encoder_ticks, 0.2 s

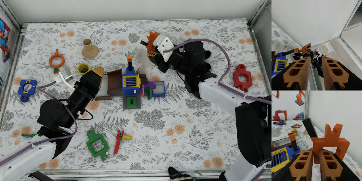R joints 19 106 62 26 -29 -22, 470 -60 182, 63 73 -27, 77 -60 21, 12. L joints -28 74 24 59 10 -73, 334 107 269, 80 -58 17, -31 -15 94, 24. Camera 5 -2 845, 42 0 -91, -1 -100 -1
2263,3253,2757,2345,1720,1795,12,1735,2885,2322,2722,2157,1223,24

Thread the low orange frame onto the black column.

2284,3273,2774,2446,1693,1690,0,1735,2885,2322,2722,2157,1223,25
